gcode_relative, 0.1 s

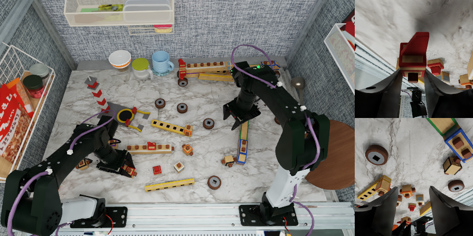R 322 -194 132, 2 -1 -100, -87 -49 -1, 49. L 153 202 63, -12 -20 -97, 95 -30 -6, 32. Camera -117 3 859, 54 1 -84, -1 -100 -2

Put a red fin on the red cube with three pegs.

T1 G91 G1 X0.0 Y0.0 Z0.0 A0.0 B0.0 C0.0 S49.6
T2 G91 G1 X-0.2 Y0.3 Z-1.9 A0.0 B0.2 C0.1 S0.0
